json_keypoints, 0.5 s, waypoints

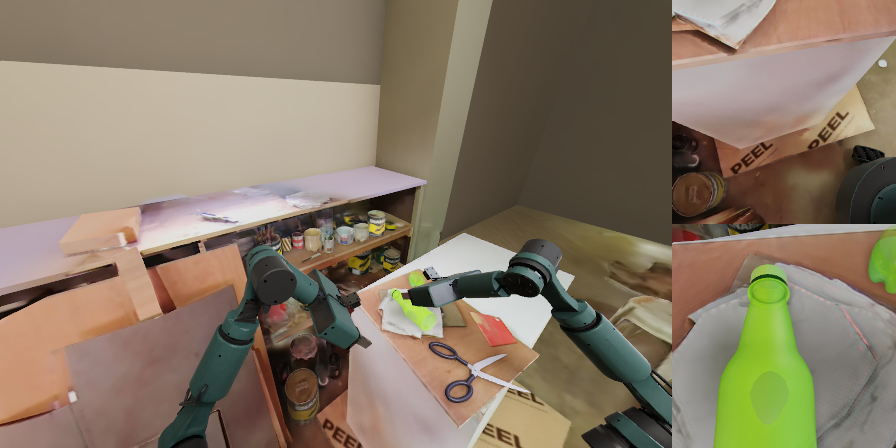R 631 -228 109, 67 28 -69, 38 -92 0, 86. L 515 -44 116, 20 -59 -78, -95 -32 0, 85. Base. Camera 152 -1 555, 89 0 -45, 0 -100 -1
{"right": {"points": [551.3, -260.6, 191.8, 611.3, -178.5, 108.9, 651.7, -276.6, 108.8]}, "left": {"points": [491.5, 26.8, 210.0, 465.7, -61.0, 116.2, 565.1, -27.6, 116.3]}, "base": [0.0, 0.0, 0.000]}

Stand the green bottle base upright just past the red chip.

{"right": {"points": [676.7, -296.5, 159.4, 762.5, -231.0, 84.9, 777.5, -335.9, 85.3]}, "left": {"points": [491.4, 26.8, 209.9, 465.2, -61.3, 116.3, 565.7, -27.5, 116.4]}, "base": [-0.1, 0.0, 0.000]}
